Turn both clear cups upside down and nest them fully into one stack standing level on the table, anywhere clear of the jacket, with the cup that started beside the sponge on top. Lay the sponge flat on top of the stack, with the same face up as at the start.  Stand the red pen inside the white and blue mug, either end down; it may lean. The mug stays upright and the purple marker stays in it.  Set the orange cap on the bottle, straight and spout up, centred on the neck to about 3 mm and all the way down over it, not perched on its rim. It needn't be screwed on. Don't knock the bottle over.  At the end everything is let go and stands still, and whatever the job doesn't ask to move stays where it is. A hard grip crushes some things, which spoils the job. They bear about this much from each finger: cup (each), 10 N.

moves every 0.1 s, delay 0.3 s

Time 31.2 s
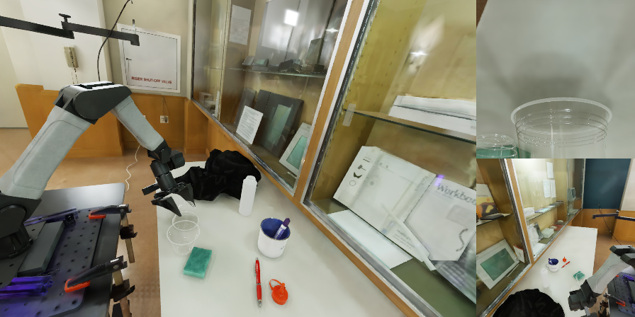C524 R471619387548583470552500585064

R500500499499500501510
R501496497499500501508
R501493496498501501500
R502485496
R503476497
R504469501503501501500
R505463505507502500500
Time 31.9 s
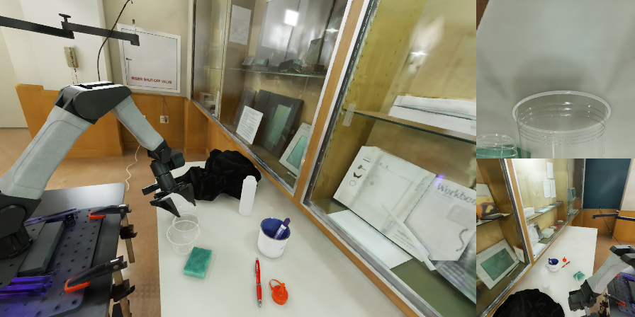C524 R471619387547583469552502585074

R504466504515505502500
R502474501521507504500
R499483492524510507500
R495492485525511509500
R493497484526512510476
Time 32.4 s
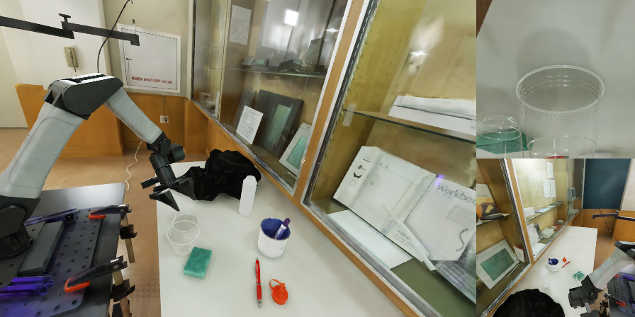C524 R471611387546584473554498584074

R492497486527511510476
R493495488528511509487
R494493489528511508508
R494493490529511508500
R494494490528510508500
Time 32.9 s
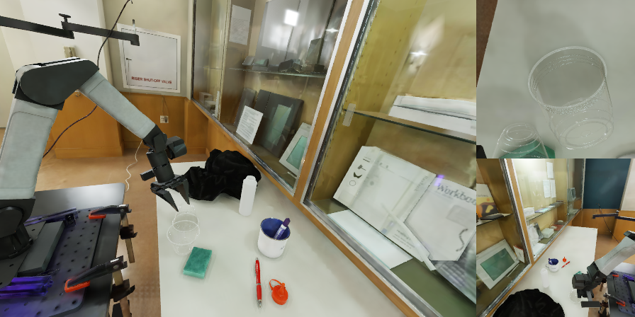C524 R469608377534594492568481570052

R493494490528510508500
R493493490528509508500
R493492490528509508500
R494491490528509508500
R494491490528509508500
